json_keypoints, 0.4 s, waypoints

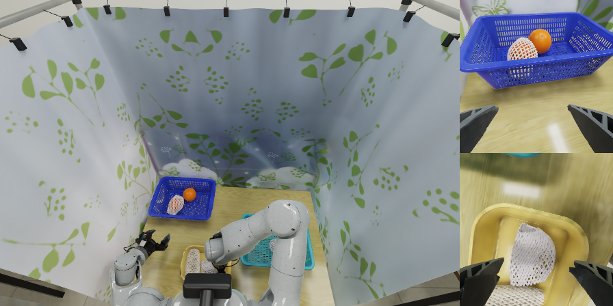R 216 2 107, 3 4 -100, -99 -17 -3, 78. L 356 306 119, 79 -22 -58, -26 -97 1, 79. Camera -47 -69 1170, 68 2 -74, 2 -100 -1
{"right": {"points": [213.2, -3.6, 226.8, 265.0, 9.9, 108.6, 168.0, -6.4, 105.2]}, "left": {"points": [261.3, 332.1, 188.6, 342.8, 258.2, 119.7, 368.5, 353.6, 118.7]}}

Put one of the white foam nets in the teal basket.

{"right": {"points": [226.8, 0.9, 152.1, 276.4, 15.4, 33.1, 178.1, 5.4, 31.9]}}
